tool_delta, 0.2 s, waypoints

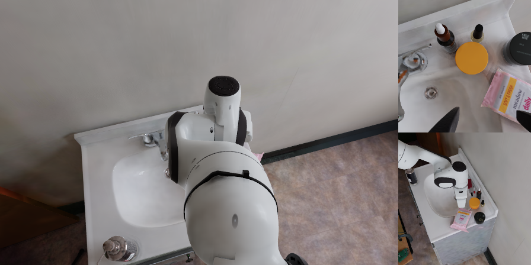R 42 780 358, -1 100 2, 100 1 -8, 85. Camera 894, -1 89 46, 100 2 0

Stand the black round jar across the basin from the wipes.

R569555528499498515500
